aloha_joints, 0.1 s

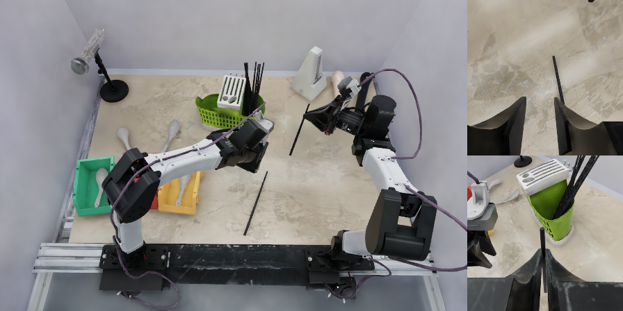R joints -11 79 48 19 -64 -1, 373 -209 250, 56 82 -10, 80 -57 -18, 5. L joints -52 107 78 -26 -6 -21, 282 -52 104, 42 -41 -81, -53 -83 15, 30. Camera -152 11 975, 47 0 -88, 1 -100 0
[-0.911, 1.860, 1.364, -0.451, -0.100, -0.362, 0.35, -0.186, 1.381, 0.830, 0.324, -1.123, -0.014, 0.05]

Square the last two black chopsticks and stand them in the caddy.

[-0.937, 2.057, 1.642, -0.818, -0.110, -0.496, 0.36, -0.244, 1.391, 0.897, 0.449, -1.203, 0.006, 0.00]
